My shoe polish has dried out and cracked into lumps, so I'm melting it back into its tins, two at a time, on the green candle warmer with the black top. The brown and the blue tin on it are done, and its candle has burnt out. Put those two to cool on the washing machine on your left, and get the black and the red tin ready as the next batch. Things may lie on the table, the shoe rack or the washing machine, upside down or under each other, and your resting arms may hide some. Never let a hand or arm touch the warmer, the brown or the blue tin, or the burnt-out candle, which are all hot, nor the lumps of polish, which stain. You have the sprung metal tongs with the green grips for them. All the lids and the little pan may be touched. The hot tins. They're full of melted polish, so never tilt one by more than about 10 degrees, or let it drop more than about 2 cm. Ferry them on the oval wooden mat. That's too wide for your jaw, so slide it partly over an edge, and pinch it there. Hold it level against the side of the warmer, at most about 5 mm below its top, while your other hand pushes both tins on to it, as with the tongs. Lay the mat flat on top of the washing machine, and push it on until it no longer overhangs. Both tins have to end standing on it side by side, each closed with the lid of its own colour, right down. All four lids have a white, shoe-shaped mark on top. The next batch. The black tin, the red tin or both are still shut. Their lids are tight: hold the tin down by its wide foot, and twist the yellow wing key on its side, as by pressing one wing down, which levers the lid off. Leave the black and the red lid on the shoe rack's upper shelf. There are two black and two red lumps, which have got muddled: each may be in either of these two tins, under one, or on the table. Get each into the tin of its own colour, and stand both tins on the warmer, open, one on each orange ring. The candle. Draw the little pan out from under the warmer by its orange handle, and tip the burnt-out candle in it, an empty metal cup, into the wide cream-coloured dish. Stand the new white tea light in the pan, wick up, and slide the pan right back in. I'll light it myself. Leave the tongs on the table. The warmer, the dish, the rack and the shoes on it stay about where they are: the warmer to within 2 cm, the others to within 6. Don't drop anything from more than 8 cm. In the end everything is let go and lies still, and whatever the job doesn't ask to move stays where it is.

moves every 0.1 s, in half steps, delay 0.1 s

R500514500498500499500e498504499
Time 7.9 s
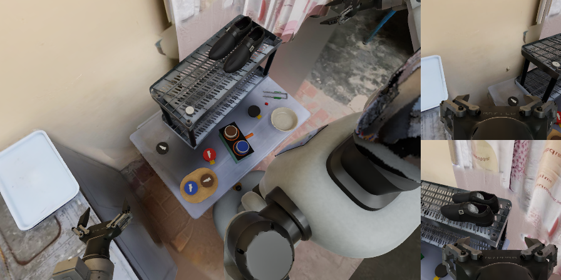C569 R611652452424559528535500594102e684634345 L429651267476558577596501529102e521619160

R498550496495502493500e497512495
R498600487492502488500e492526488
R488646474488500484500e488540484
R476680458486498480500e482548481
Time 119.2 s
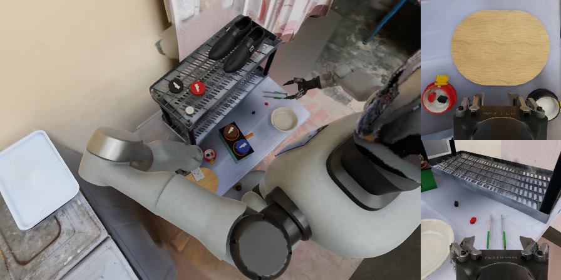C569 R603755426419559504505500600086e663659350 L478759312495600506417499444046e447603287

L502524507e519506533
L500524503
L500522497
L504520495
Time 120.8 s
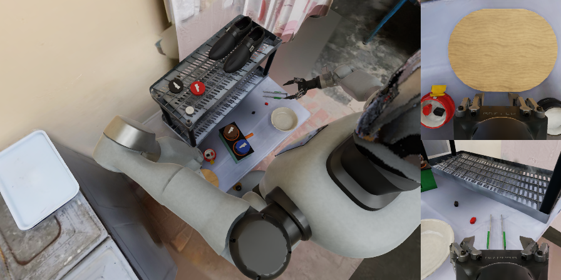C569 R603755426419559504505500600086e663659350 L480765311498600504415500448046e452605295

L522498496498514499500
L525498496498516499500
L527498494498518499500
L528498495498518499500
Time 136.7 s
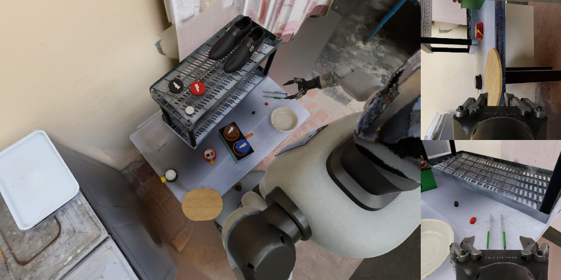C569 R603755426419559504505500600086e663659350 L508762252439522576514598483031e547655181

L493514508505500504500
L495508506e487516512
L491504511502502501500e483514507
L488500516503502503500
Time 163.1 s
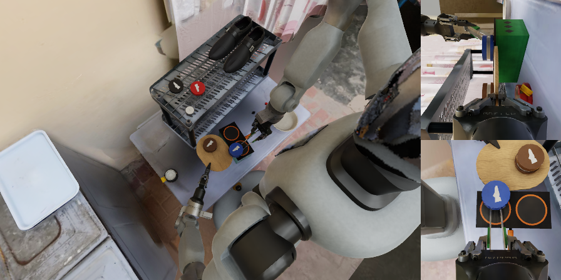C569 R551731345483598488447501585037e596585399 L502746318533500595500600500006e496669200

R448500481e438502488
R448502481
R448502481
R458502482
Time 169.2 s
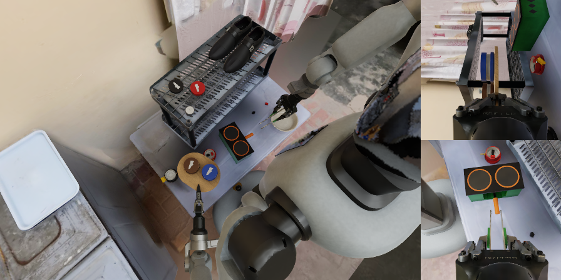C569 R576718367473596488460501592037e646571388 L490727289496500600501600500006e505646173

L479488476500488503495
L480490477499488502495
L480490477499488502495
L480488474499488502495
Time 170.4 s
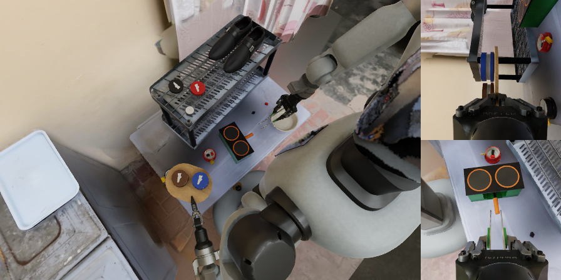C569 R576718367473596488460501592037e646571388 L483719275471500596501600500006e514636166

L478488473499486502495
L483492480499490502495
L486492480499490502495
L481490476499488502495
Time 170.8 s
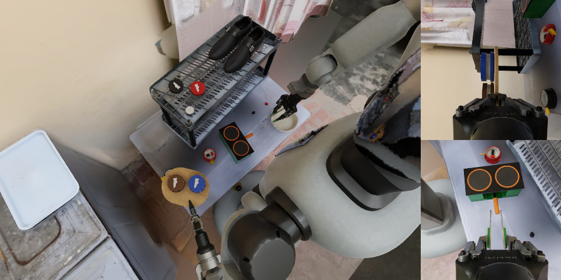C569 R576718367473596488460501592037e646571388 L481716271464500593501600501006e518633164

L480490472499488502495
L480488472499488502495
L480488472499486502495
L486492480499490502495
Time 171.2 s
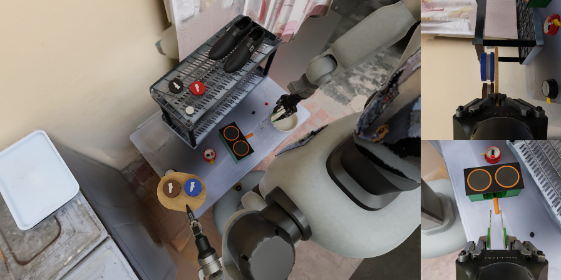C569 R576718367473596488460501592037e646571388 L479713266456500590501600501006e521630163

L485492481497490503495
L480490477497488503495
L481488473499486502495
L481488470499486502495e532486496
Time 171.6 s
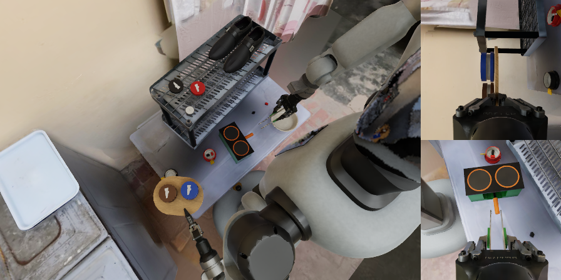C569 R576718367473596488460501592037e646571388 L477711263449500586501600501006e525628162

L481488470497486500495e532484496
L484494478497492500495
L485492481499492502495
L481490476499488502495
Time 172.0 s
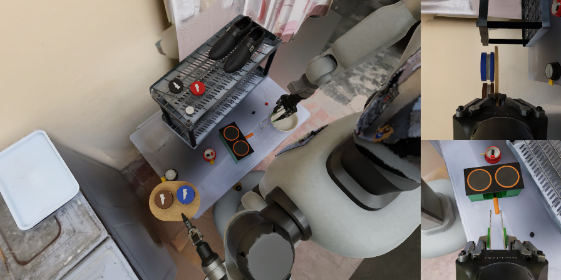C569 R576718367473596488460501592037e646571388 L475709259443500582501600501006e530625161

L483488471499486502495
L483488471499486502495
L481488470499486502495
L484492478496492502495
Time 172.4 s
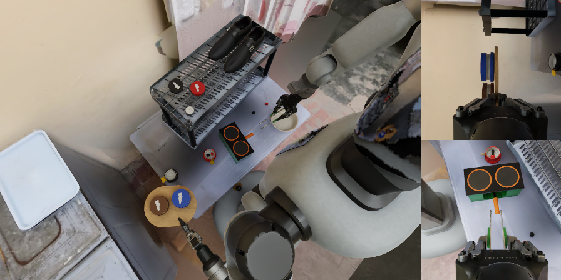C569 R576718367473596488460501592037e646571388 L473706254435500576501600501006e535623161

L486492480496492502495e526490501
L483490474499488502495e533490502
L484490470499486502495
L481488470499488502495
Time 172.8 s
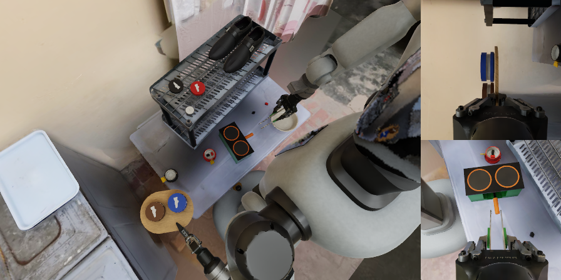C569 R576718367473596488460501592037e646571388 L471704250430500571501600501006e539620161

L483486471497488500495
L486492480497490500495
L486494480499490502495e523494504
L481494473499488502495
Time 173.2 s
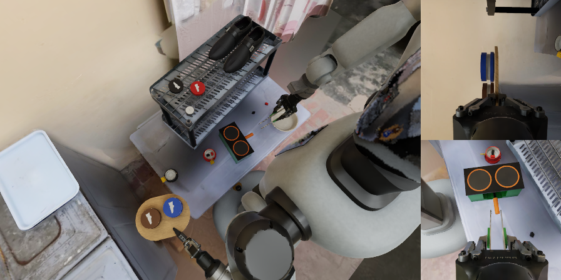C569 R576718367473596488460501592037e646571388 L469701246425500566501600501006e543618162

L480492469497486500495
L481492470497486500495
L481490473497488500495
L486496480497492500495
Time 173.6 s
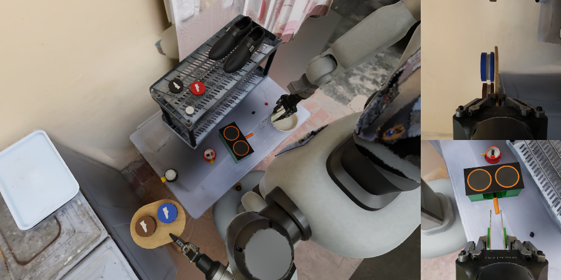C569 R576718367473596488460501592037e646571388 L466699241419500558501600501006e547617162

L484496478497492500495
L481496473497488500495
L478494470497486500495
L478496470499486502495
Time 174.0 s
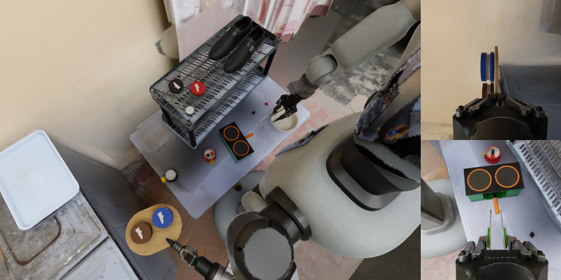C569 R576718367473596488460501592037e646571388 L464697238415500553501600501006e550616163

L478494470499486502495
L483498480497492500495e490498496
L483498483497492500495e484498494
L480500477497490500495
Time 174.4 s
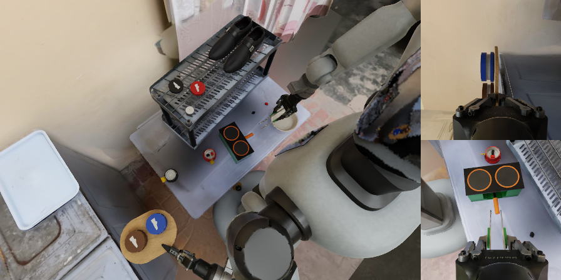C569 R576718367473596488460501592037e646571388 L461696233411500545501600501006e552615163

L478500473499488502495
L477498472499488502495
L476498473497488500495
L476500473497488500495e490502496
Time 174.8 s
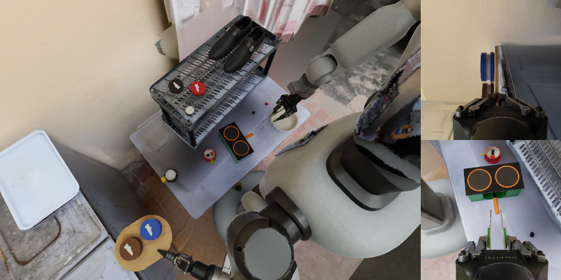C569 R576718367473596488460501592037e646571388 L457696229407500538501600501006e552616164

L476502473497488500495e487506497
L474504478497490500495
L473504476499488502495
L474502475499488502495
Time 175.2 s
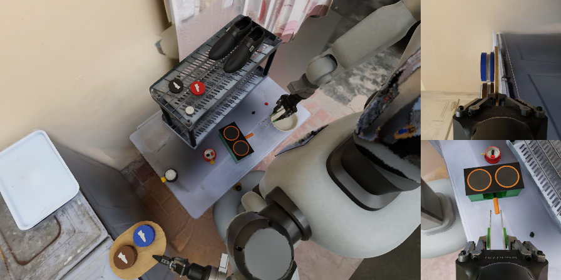C569 R576718367473596488460501592037e646571388 L453696224405500530501600501006e551617164

L474504475497488500495e490510499
L473504473497488500495e487510497
L473502479499490502495
L474502478499490502495
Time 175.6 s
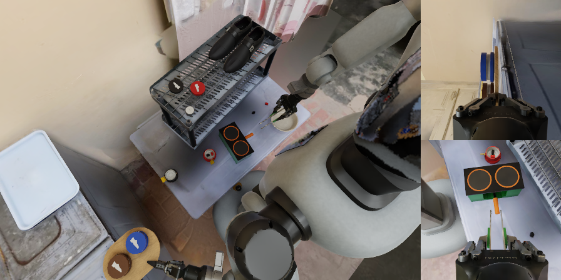C569 R576718367473596488460501592037e646571388 L449696220402500522501600501006e552619164

L477504477497490500495
L482504481497492500495
L482502484497494500495
L480502483497492500495e489508498
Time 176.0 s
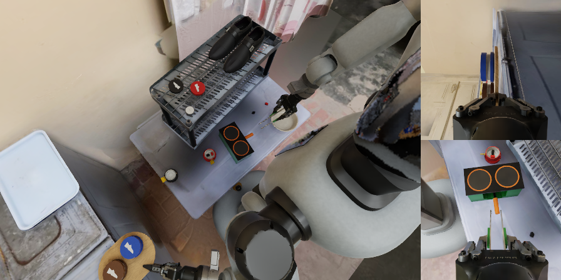C569 R576718367473596488460501592037e646571388 L446697217401501516501600501006e552621165

L480502483499492502495
L484502488
L483502485497496500495
L485504481497494500495
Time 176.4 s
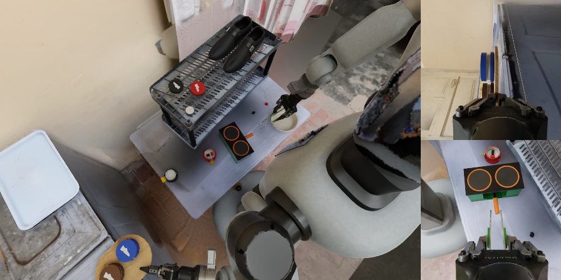C569 R576718367473596488460501592037e646571388 L444697215401500512501600501006e551622165

L485502487
L486502488497496500495
L489504488
L491504489497496500495
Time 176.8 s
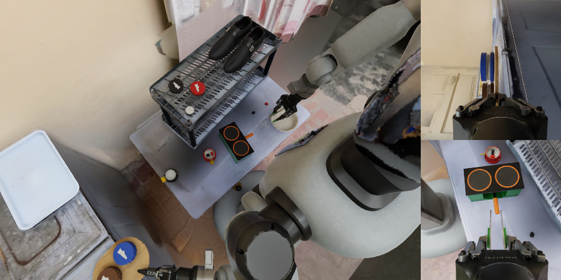C569 R576718367473596488460501592037e646571388 L443697214400500510501600501006e551623165

L489504488
L488506487499496502495
L488506487497496500495
L489506488e489504498
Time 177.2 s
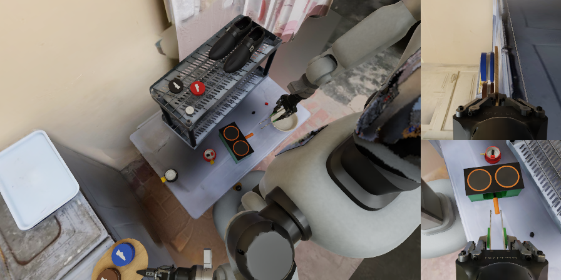C569 R576718367473596488460501592037e646571388 L441698213400500508500600501006e551624166

L491508489
L494508495
L495510493
L495510493
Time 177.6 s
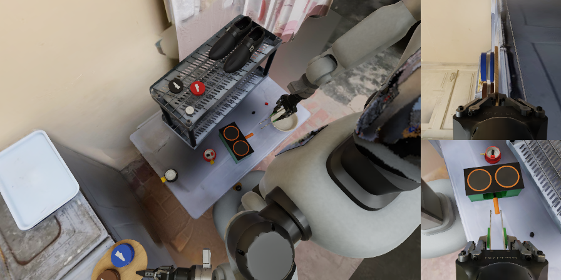C569 R576718367473596488460501592037e646571388 L441699212400500507500600501006e551625166

L495512493
L495510493
L495506493
L495502493
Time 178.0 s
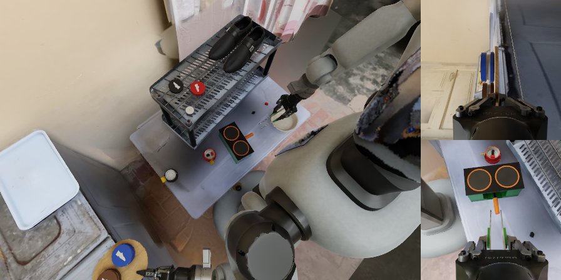C569 R576718367473596488460501592037e646571388 L441700212400500507501600501006e550626166

L495502493
L495500496
L495500496
L495500496
L495500496
L495500496
L495502496
hold
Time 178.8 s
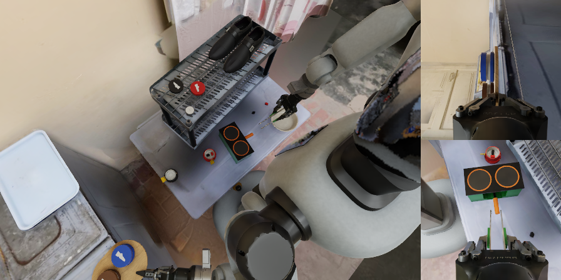C569 R576718367473596488460501592037e646571388 L441701211400500507500600500006e550626166

hold
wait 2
L500500500500498500515
L500500500500498500515
L501500498501500498512
